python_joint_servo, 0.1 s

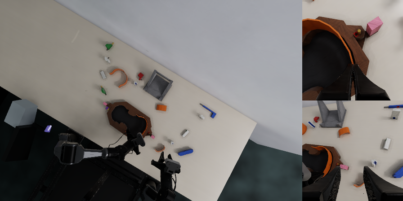R joints -9 55 -47 28 54 -23, 251 -256 241, 60 29 -75, 13 -95 -27, 37. L joints -67 113 -74 27 39 -48, 238 -74 73, 42 -17 -89, -58 -80 -12, 3. Camera 399 -84 1314, 7 5 -100, 50 -86 -1
right.servo_j([-0.164, 0.961, -0.817, 0.483, 0.947, -0.394])
right.gripper.move(0.037)
left.servo_j([-1.167, 1.978, -1.290, 0.474, 0.679, -0.836])
left.gripper.move(0.003)

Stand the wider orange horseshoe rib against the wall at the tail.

left.servo_j([-1.162, 1.987, -1.287, 0.481, 0.665, -0.846])
left.gripper.move(0.000)
